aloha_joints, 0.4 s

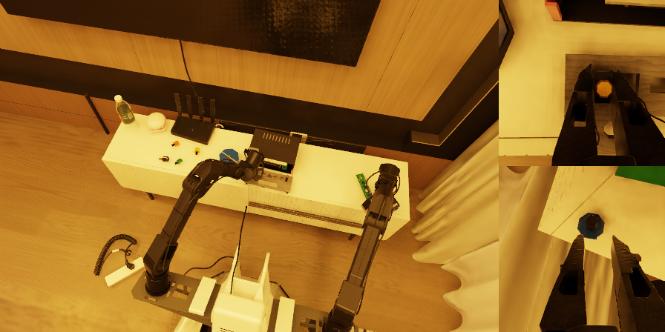R joints -15 127 -124 47 -17 -137, 481 -501 55, 11 -45 -89, 84 52 -16, 17. L joints -33 122 -97 5 29 -15, 507 101 45, 58 -1 -81, -1 -100 1, 10. Camera -202 -51 1320, 49 12 -86, 24 -97 1
[-0.572, 2.129, -1.692, 0.079, 0.501, -0.263, 0.10, -0.257, 2.221, -2.157, 0.828, -0.296, -2.383, 0.17]

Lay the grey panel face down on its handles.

[-0.571, 2.136, -1.705, 0.099, 0.499, -0.263, 0.00, -0.263, 2.231, -2.153, 0.817, -0.309, -2.412, 0.18]
